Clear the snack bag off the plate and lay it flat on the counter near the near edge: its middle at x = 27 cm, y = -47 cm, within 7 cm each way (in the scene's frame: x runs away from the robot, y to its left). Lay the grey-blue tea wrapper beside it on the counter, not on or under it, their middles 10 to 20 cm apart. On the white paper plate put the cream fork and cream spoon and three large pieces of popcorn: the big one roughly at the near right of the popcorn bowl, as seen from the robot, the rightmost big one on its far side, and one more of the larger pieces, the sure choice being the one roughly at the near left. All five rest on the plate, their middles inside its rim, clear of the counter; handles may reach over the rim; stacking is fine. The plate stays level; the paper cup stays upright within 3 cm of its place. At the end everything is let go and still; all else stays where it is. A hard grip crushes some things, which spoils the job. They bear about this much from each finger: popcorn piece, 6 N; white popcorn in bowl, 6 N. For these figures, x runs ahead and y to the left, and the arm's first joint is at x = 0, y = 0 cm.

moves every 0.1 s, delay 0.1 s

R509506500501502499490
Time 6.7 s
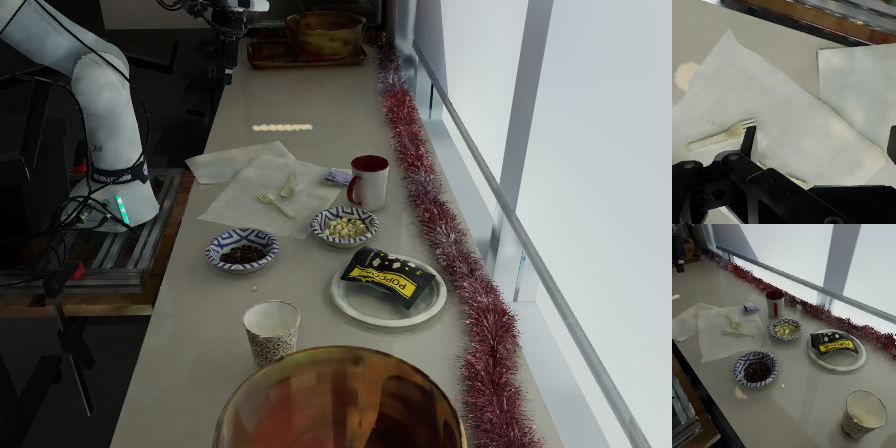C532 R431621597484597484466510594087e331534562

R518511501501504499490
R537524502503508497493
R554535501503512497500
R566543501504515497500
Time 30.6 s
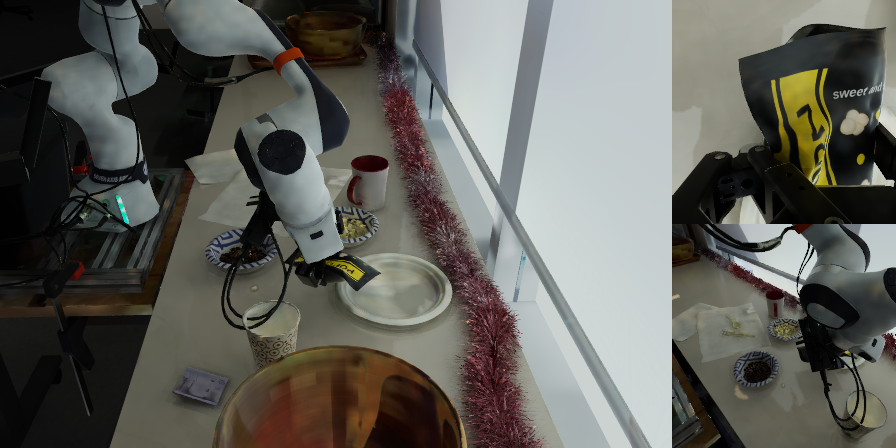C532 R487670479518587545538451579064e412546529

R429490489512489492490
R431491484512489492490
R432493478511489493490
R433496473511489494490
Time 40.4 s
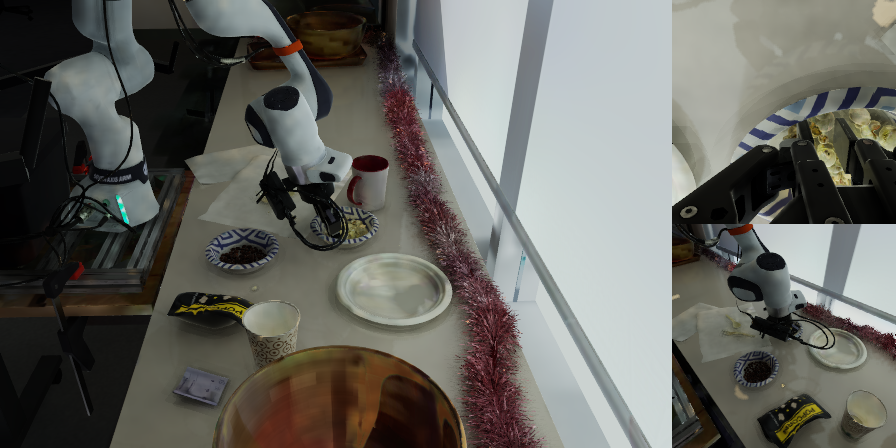C532 R497682527527595514465496594022e410535550

hold
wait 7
R499499501500501500495
R499499501500501500495
hold
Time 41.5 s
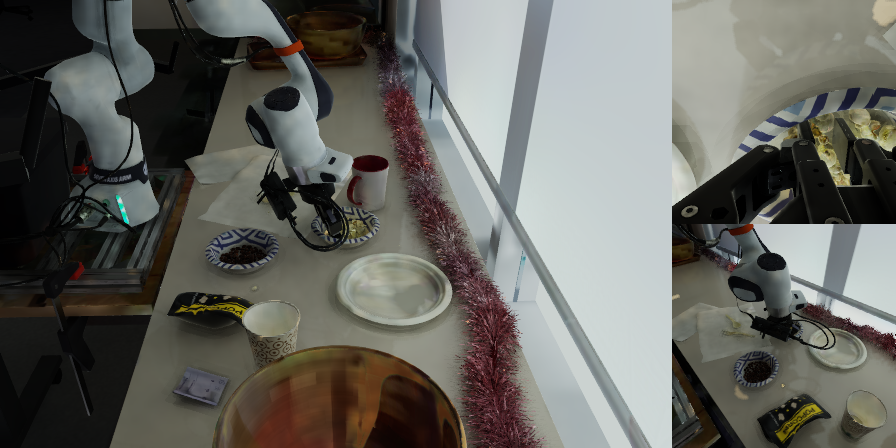C532 R497682527528595514466496594017e410535550

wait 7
R499495500
R499490500
R499479500
R499469500
R498465501
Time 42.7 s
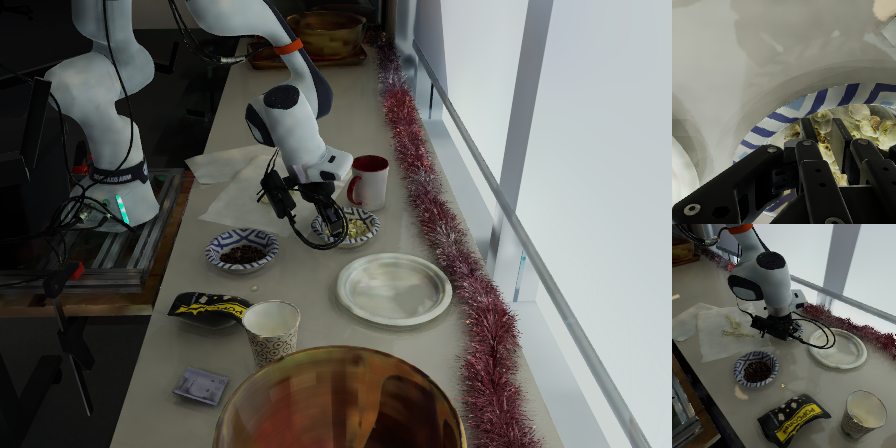C532 R498679526529595513467497594017e408534551

R496465502
R494475502
R493484501
R493493501
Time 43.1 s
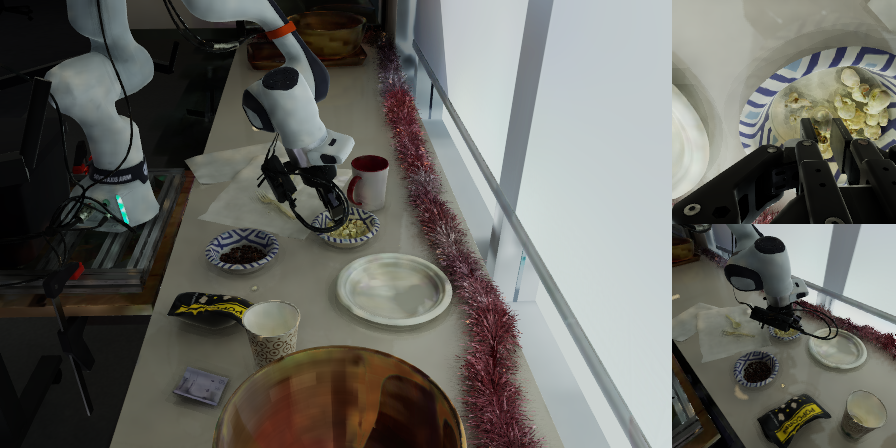C532 R498671527530594513467497594017e404532554

R493497500500498503500
R495499500500498502500
R496498500
R497497500
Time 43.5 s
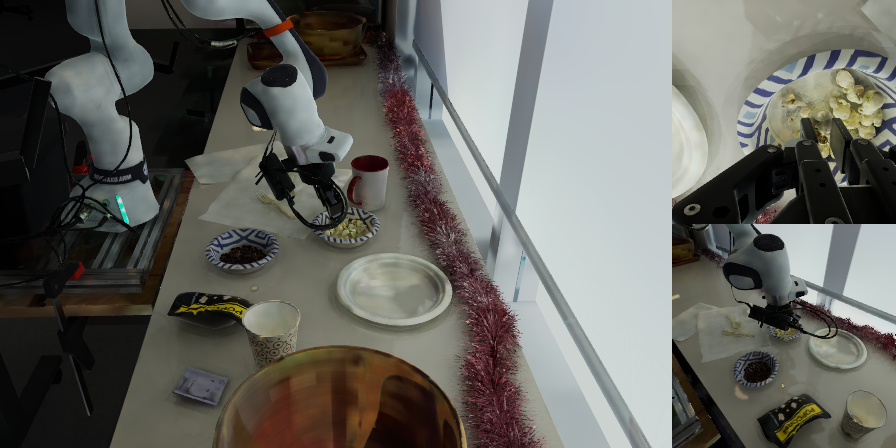C532 R497671527529595513467497594017e402531555

R498497500
R499497500
hold
hold
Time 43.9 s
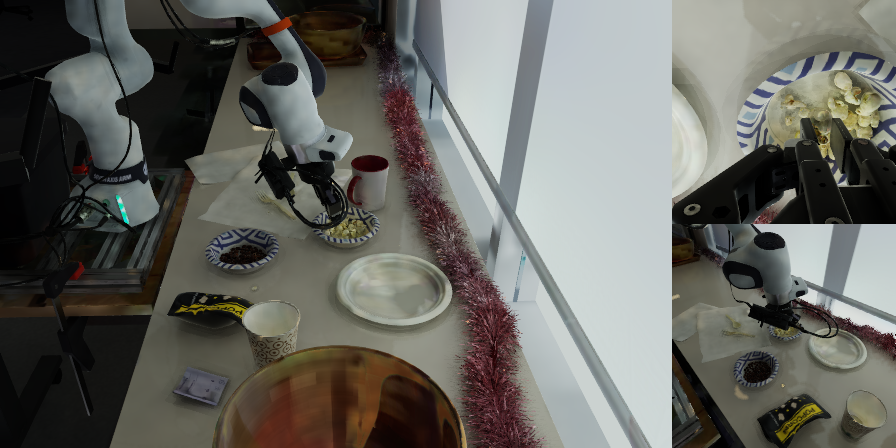C532 R497670527528595514466496594017e402531555

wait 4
R505501490
R508501481
R518500460
R527501443
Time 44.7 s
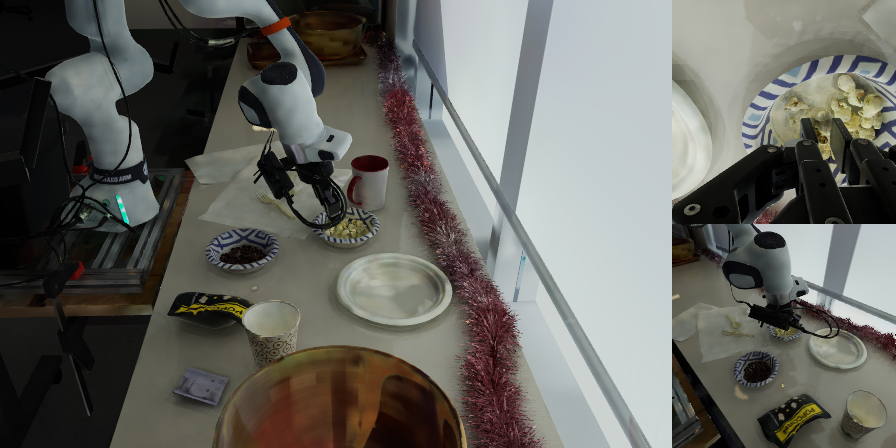C532 R497669524528595513466497594017e402531554

R535503428
R540508419
R541515419
R542521421
